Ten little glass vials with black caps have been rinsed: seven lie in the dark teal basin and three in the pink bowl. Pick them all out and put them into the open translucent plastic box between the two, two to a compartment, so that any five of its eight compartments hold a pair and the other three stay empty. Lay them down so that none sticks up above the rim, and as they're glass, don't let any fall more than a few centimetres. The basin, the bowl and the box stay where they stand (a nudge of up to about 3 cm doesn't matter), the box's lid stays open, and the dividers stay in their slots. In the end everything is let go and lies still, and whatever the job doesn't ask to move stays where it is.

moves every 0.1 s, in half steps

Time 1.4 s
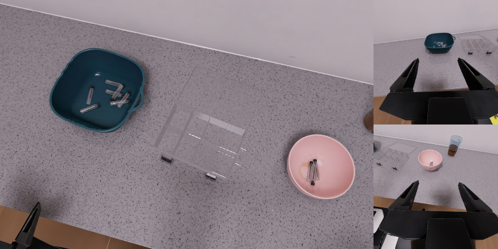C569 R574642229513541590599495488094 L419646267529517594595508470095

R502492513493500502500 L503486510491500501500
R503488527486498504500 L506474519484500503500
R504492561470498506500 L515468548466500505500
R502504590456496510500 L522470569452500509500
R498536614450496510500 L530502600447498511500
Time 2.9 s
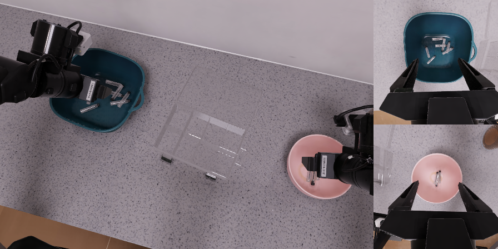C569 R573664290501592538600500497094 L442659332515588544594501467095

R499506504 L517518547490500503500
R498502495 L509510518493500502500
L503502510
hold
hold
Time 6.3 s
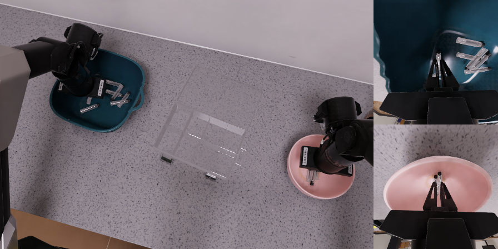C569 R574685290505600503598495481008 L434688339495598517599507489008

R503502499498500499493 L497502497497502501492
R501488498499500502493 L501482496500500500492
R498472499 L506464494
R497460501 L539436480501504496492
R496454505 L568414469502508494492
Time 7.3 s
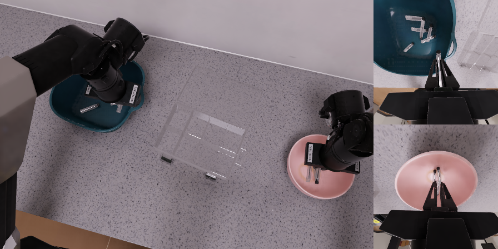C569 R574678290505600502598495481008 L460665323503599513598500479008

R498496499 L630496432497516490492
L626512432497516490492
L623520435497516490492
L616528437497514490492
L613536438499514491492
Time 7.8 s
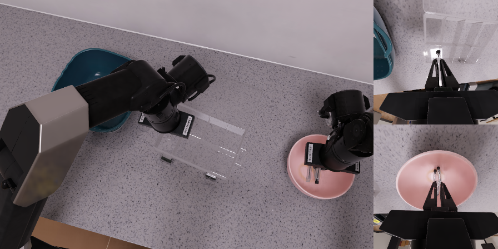C569 R574678290505600502598496481008 L492669306513599509594491468008

L603536443498512493492
L595534447498512493492
L566524462498508495492
L544514473499506496492
L520506490
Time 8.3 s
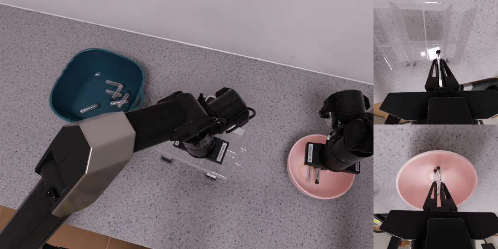C569 R574678290505600502598496481008 L508676296517598506591487461008

L510498497
L504496499
L504496499
L504496499
L503496499
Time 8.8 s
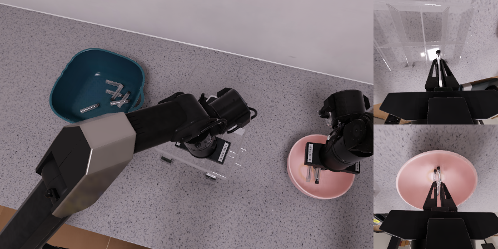C569 R574678290505600502598496481008 L509675296518598507591486461008

hold
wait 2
L497512503
L493522508499502502492
L492536506
L496544505
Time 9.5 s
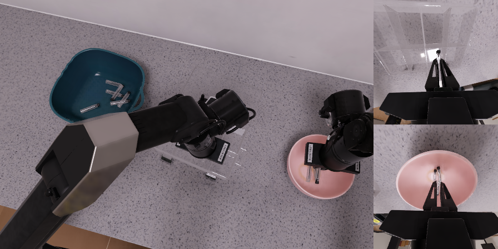C569 R574678290505600502598496481008 L510679297518598508591486461008

L496540501
L494530498
L496516501
L497508501
L499504504500500500514
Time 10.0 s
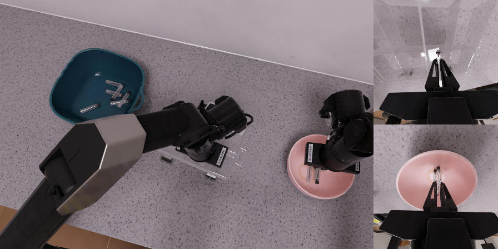C569 R574678290505600502598496481008 L509684297517598507591487460010

L497500503500500500506
L499482502
L500464500
L503432503505504493500
L502408505508508490500
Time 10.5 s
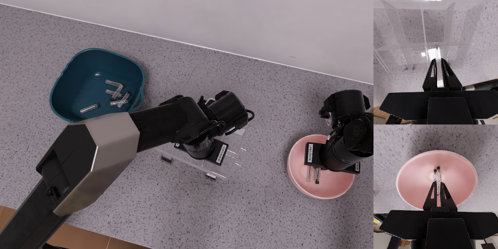C569 R574678290505600502598496481008 L509677297518598507590487459015

R491488501502502501494 L470410519512518489500
R484476503503504503494 L442424532514526490500
R460448511506508506494 L397460544506524502508
R442426515507512509494 L377484554501522509508
R412430522511512512494 L370500556500522513505
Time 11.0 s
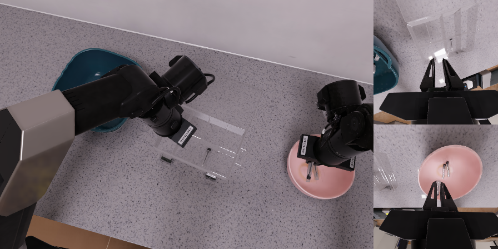C569 R564668291500600505596501473008 L490664306521597509577489437021

R394446524510512514494 L370502556497522514500
R379478525510510514494 L372500555497522514500
R376504526510510514494 L372502556500520513500
R379526523505508515494 L379516555500520511500
R386534523505508515494 L382528552500520511500
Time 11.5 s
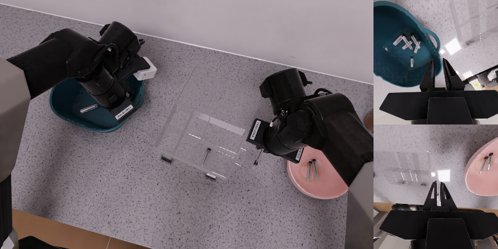C569 R538663296489599513592515463008 L463665318513599505562496422022

R390540523506510513494 L390544546499520508500
R393544520504510512494 L395556544498520506500
R403542517505508510494 L409560536498518506500
R414540516503508510494 L419558531498514506500
R440530513502504505494 L444542520499510504500
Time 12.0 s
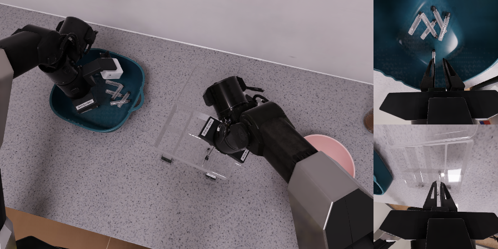C569 R512673301480596518585526454008 L438678329507600504545500411022

R462522510503502503494 L462528512499506502500
R485512507 L483514505
R496504505 L493504502
R501502504
R501502504
R501502504
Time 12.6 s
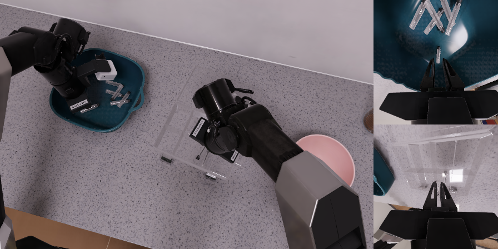C569 R509674301479596519584528454008 L435680330507600504543500410022

R501500504
hold
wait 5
R504510499 L504514499
R509520499 L507526498
R508534496 L508536496
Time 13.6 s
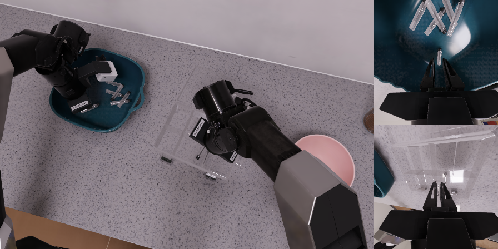C569 R509677302479596520584528454008 L435683331507600504543501410022

R505542498 L506538496
R503534497 L506530496
R503524497 L503520497
R503514499 L503510497
R502508501 L503504499
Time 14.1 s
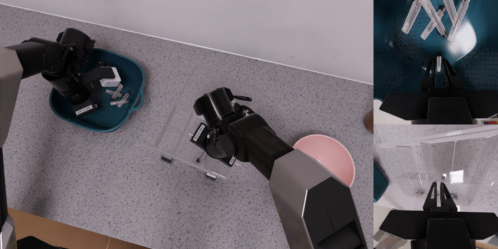C569 R509683302479596520584528454008 L436688331507600504542500409022

R502504501498498499514 L501504498499498502478
R502502501498498499508 L503502499499498502478
R500484500 L503502497498500499490
R501464498500500500500 L501502496498500499492
R500438500506500502500 L501482496500500500492
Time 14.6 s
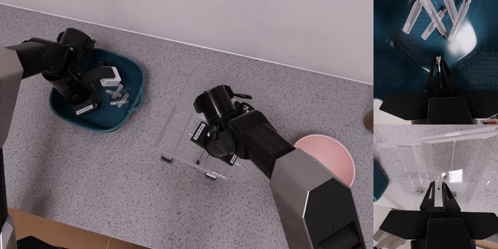C569 R510680302480596519584527454016 L436688330507600504543500410008

R502420501510498501500 L501464498500498500492
R536428496511494498500 L531438490501488498492
R570444487513490494500 L559418483501478496492
R611468480507492487517 L589408470502476494492
R629482476503492486517 L601408466502470494492
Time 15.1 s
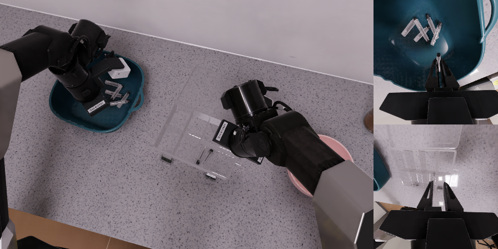C569 R525668299483596524590525463027 L448673324508600501560496420008

R632490475501492485509 L612426459500470494492
R631492472499494485500 L620446455498472493492
R630492474501494485500 L620482454498472493492
R630494474502492484500 L622512454498472495492
R628504473500492483500 L617532452495474496492
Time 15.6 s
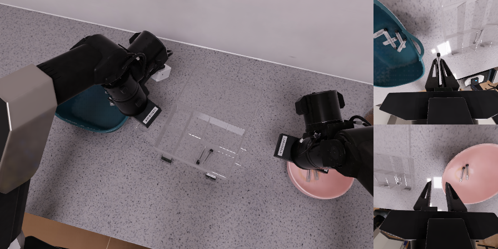C569 R556668293495597523596512473032 L476667312512599501581490443008

R624514474500494483500 L615538452498476495492
R592542480499494485500 L602534458498476495492
R563566484498494487500 L594530461498480495492
R526560488499494491500 L566522475499486497492
R508546488498498495500 L542514483498492499492
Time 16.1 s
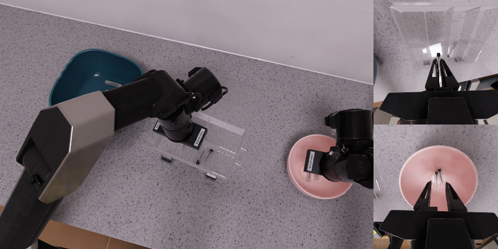C569 R573678290505597524598501478032 L498676302514599500590487459008

R499522496 L518502496
R501506498 L508496503
L501494503
L501494503
L501494503
L501494503
L501494503
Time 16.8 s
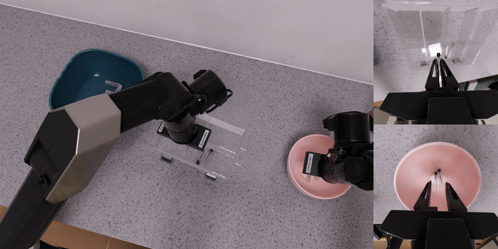C569 R573680290505597524598500479032 L499676302514599500591487460008

L499496502
hold
hold
hold
hold
R499512502499498502500 L499512504
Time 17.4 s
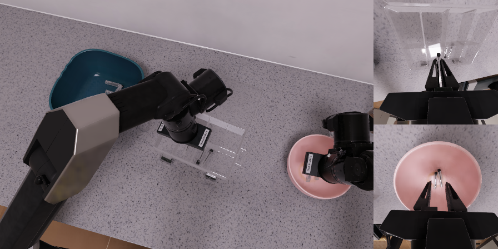C569 R573680290505597524598500479032 L499676303515599500591486460008

R503524503 L497524508500502500492
R502536505500498500500 L496538505
R503540503 L495548502
R501530503 L494542498
R501520503 L495538496
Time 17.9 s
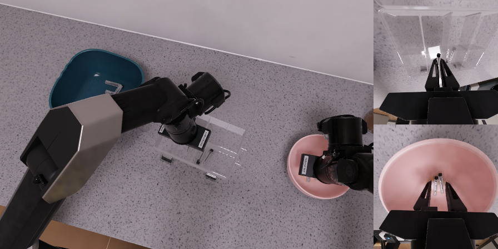C569 R573686291505597524598500481032 L500680304518598502590485460008

R501512503 L493538495
R502506501 L492534497496502505492
R503504499497500501469 L492530497496502505514
R503504499497500501469 L492528497496500505506
R501502498497500501483 L493504495496500505500
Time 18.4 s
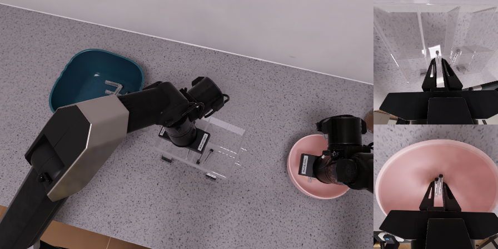C569 R574687291505597524598500481017 L499685303515599500590486460015

R501502498498500499484 L499464497
R499488497500500500484 L502422505506498494500
R496472494500500500484 L501398509512498491500
R496460494 L466406535517496493500
R496450499 L436428560519496494500
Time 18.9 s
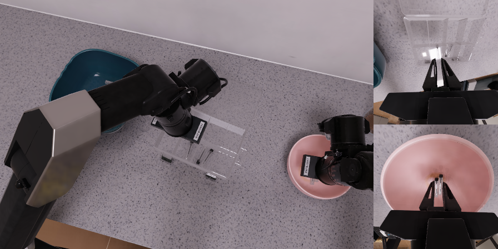C569 R574684289505597522598500481017 L495667307519598508590486459014

R497466501 L401466582515494501508
R497482503 L388490590511492506508
R497492503 L385500591508490507505
R497494501 L386498593509490505500
R497496503 L390514588509492505500
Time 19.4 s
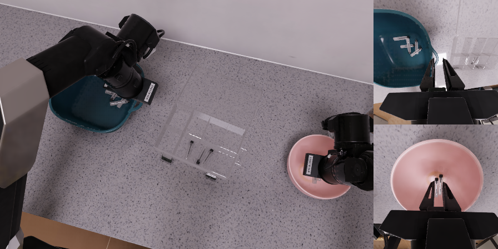C569 R574681289505597523598500481017 L471664326514597517592494462022

R497496501 L392532585506492506500
L414560563504492508500
L435584547501492509500
L463574521498498506500
L480554508
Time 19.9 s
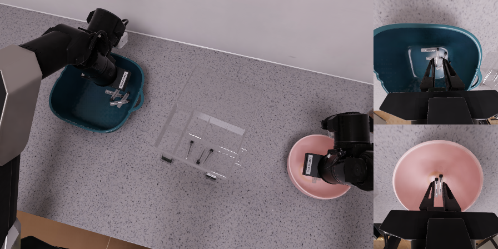C569 R573680289505597524598500481017 L453677342508597523595500467022

L490524503
L497506501
hold
hold
R496486501500504500490 L500512500
R491470501503510499490 L501524503
